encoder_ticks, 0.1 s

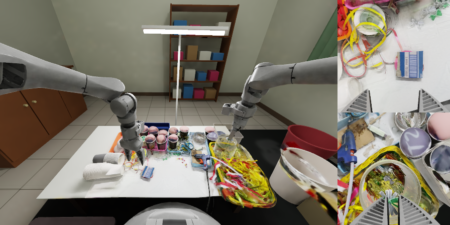R joints 68 -52 -130 -91 57 -59 41, 563 -345 198, 13 -1 -99, 80 -59 11, 14. L joints -66 44 134 -102 -155 50 43, 439 197 140, 0 0 -100, -30 -95 -1, 71. Base. Camera 35 25 673, 86 0 -50, 1 -100 1
2822,1459,571,1016,2699,1380,2517,14,1294,2546,3577,887,281,2617,2542,71,0,0,2048

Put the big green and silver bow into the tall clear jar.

2791,1462,576,1029,2704,1395,2497,0,1294,2546,3577,887,281,2617,2542,72,0,0,2048
